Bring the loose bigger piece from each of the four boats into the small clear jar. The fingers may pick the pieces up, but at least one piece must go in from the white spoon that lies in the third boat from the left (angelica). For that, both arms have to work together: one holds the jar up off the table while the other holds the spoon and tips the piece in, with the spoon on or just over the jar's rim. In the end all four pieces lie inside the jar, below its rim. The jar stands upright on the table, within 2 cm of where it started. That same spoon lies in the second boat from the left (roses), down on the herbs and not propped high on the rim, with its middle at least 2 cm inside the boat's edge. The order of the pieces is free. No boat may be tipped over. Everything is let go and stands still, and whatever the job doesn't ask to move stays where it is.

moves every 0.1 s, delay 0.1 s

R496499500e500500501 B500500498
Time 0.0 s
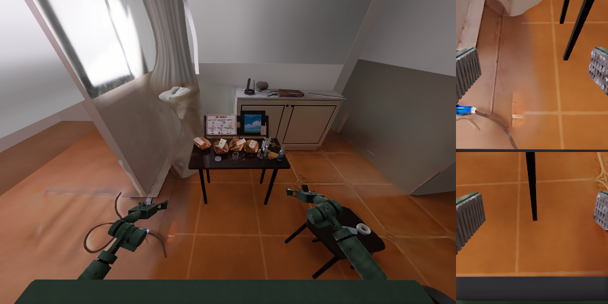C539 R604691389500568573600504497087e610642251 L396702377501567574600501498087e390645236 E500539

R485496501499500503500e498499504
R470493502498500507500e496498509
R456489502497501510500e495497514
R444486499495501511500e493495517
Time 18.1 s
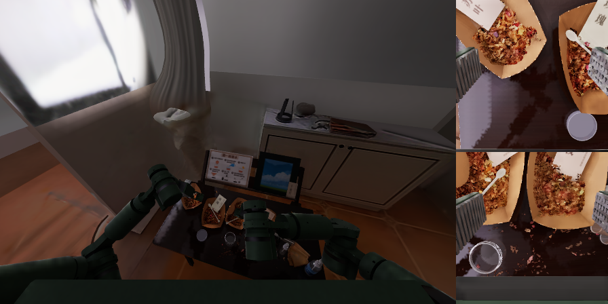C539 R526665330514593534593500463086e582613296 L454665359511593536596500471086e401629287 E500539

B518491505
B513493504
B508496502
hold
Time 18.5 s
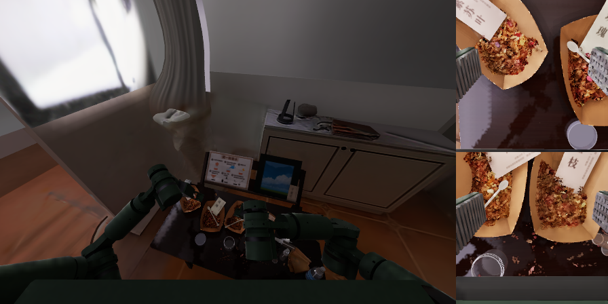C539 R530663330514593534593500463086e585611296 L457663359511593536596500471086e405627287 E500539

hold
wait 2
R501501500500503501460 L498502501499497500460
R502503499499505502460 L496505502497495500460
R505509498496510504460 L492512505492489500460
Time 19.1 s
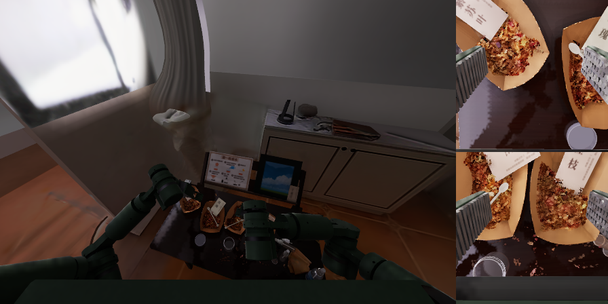C539 R530663329514593534592500460069e585612295 L456664359510593534596500473068e406626287 E500539

R507513499494515506460 L489517507489483499460
R509518498492521508480 L486522510486477499480
R511521497490525509493 L483526512483473500494
R512522497489526509500 L485522511485476500500
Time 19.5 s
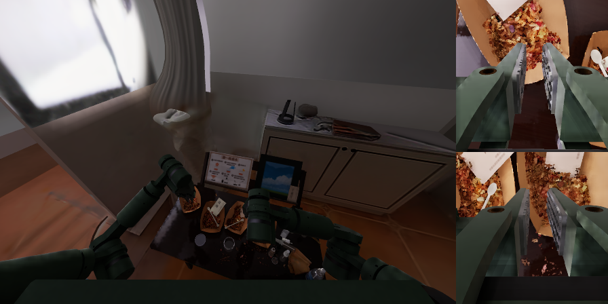C539 R533669329512597521578504437015e588616293 L450673362502598518600497503014e411621292 E500539

R512522498490526509500 L488518509487480500500
R510519498492521508500 L492511506491487500500
R508515498493517507500 L495505504495493499500
R506510498495512504500 L498503502498496500500
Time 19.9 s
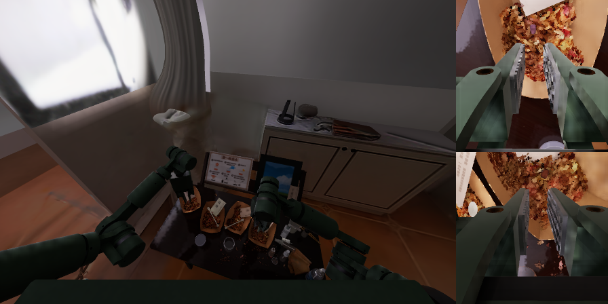C539 R537678328503600505551502414016e592620289 L446680365500600501596500528016e416612299 E500539

R504506499497507502500
R501503500499503501500
hold
hold
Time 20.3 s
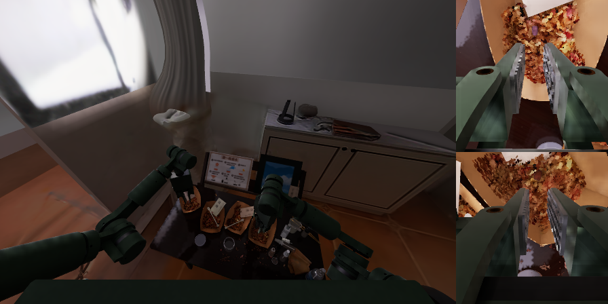C539 R539680328500600501543500410016e594622288 L446680366500600500595500531016e416611300 E500539

hold
R502502500 L499502502
R503505501500501500500 L499505503
R506511503500503500500 L498510506
R509515504500504500500 L497515510
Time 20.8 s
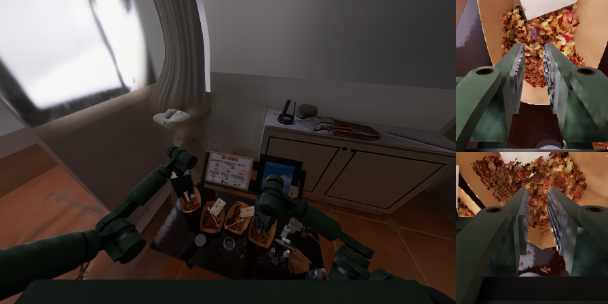C539 R539682328500600501542501409016e595623287 L445682367500600500595500531016e416611300 E500539

R507516503500503500500 L497515508
R505515502 L498514504
R503511500 L499511501
R501508500 L499508500
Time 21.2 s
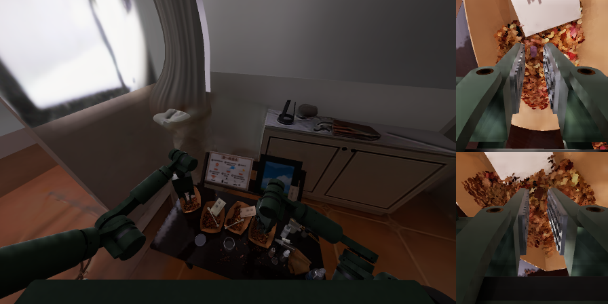C539 R542688329500600501539501408016e598624285 L445688370500600500595500531016e415609301 E500539

R500506500 L500506500
R500504500 L500504500
R500502500500500500490 L500502500500501500490
R500501500500500500490 L500501499500501500490
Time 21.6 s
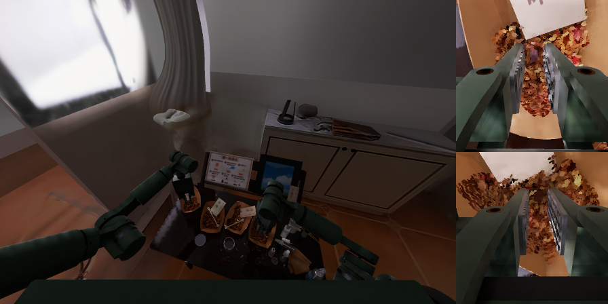C539 R542690329500600501539501408015e598625284 L445690370500600500595500531014e415609301 E500539

R500501500500500500493 L500501499500500500494
hold
hold
hold
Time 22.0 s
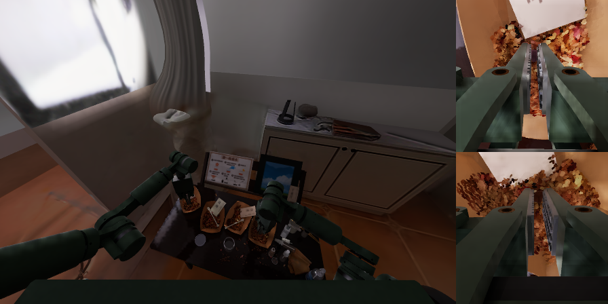C539 R542690329500600501538501408007e598625285 L445690370500600500595500530005e415610301 E500539

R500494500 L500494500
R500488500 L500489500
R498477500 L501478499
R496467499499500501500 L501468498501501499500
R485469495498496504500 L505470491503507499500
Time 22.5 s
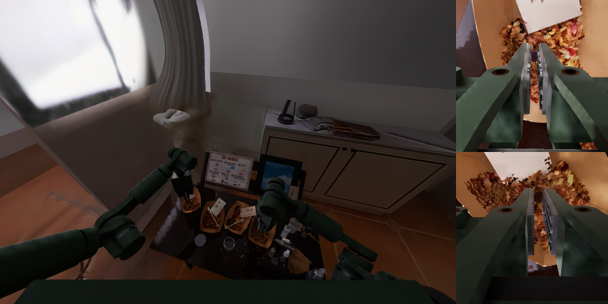C539 R542683329500600500539500408007e596623286 L444683369500600500595500530005e415610301 E500539

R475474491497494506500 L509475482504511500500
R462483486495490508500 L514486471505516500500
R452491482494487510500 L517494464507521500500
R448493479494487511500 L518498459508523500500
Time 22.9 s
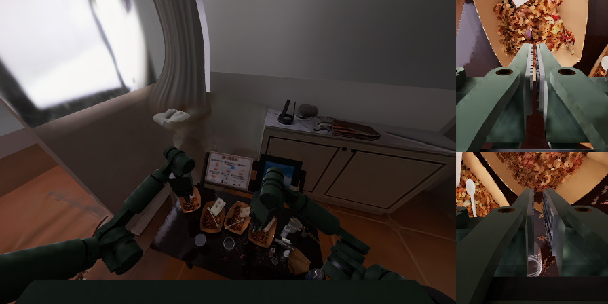C539 R529674324490599493550499413007e591620289 L449674360501600508599498510002e414617295 E500539

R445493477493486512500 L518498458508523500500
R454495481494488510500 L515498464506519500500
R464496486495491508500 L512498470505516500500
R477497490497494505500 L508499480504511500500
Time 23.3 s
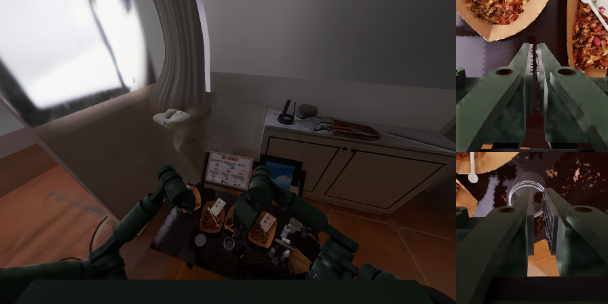C539 R508672315477596481565501424007e583618290 L456672344505598518598499479002e411628284 E500539

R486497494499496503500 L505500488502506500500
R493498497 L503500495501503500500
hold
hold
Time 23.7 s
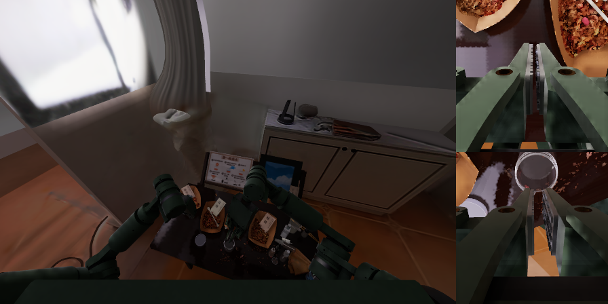C539 R503671313474594478569502427007e580616290 L458672340506598520596500470002e409631281 E500539

hold
R500505500 L498501503499498500516
R500509501 L497502506498496500516
R499516501 L494503513497492500512
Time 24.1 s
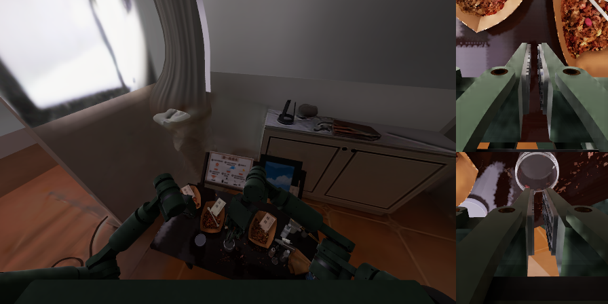C539 R503672313474594478569502427007e580617289 L457673340506598519596500472010e409630281 E500539

R499522501 L492505519496488500500
R500521500 L488507526494483500500
R500518499 L485508532493479500500
R500514499 L485508534493478500500
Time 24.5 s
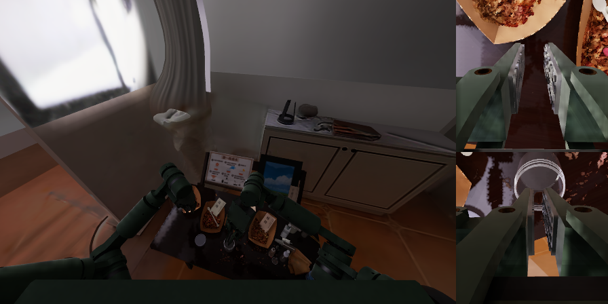C539 R502680314474594478569502427007e581619288 L453676350502599513600499494017e412625287 E500539

R501510500 L485509534493478500500
R500505500499500500507 L487507528494482500500
R500502500499500500507 L490504523495486500500
R500500500500500500505 L494502515497491500500
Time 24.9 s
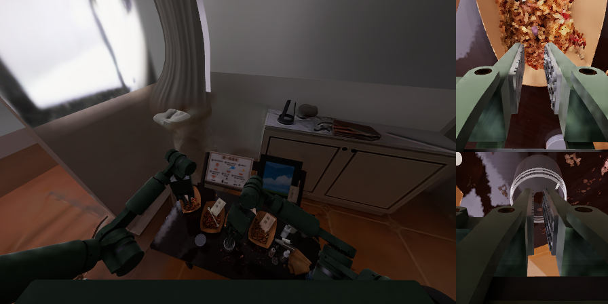C539 R502684314474594478569501427009e581620287 L447680362500600503597500523017e416616296 E500539

L496500509498494500500
L498501504499497500500
hold
hold
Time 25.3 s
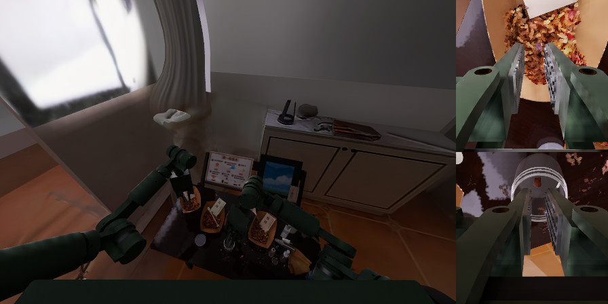C539 R502684314474594478569502428012e581619287 L445680366500600500595500531017e416611299 E500539

hold
R500495500 L501502500500499500500
R500489500 L501505500500498500500
R502479501501500500500 L502510500500495500500
R504471502502499499500 L503515500500493500500
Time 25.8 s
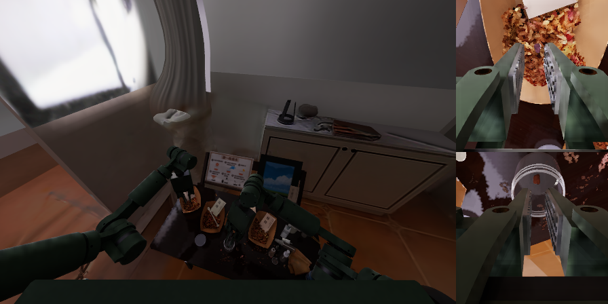C539 R503681313475594478569502427012e581619288 L446682366500600501594500533017e417611299 E500539

R513477506506496496500 L502516500500494500500
R522485509510493493500 L501515500500496500500
R534491512514490490500 L501512499
R542493515517488487500 L500509499
